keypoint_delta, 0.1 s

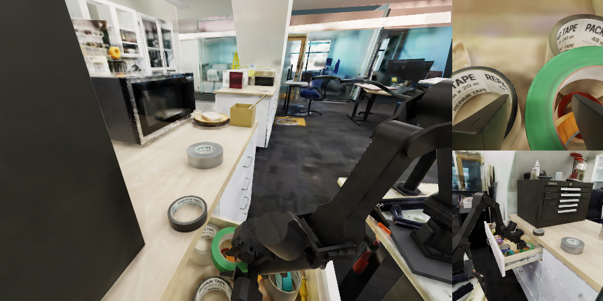R 7 417 235, -76 61 22, 29 1 96, 47. Camera 334, 0 45 89, 100 -1 0

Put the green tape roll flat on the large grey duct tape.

R499505501497498494500499503
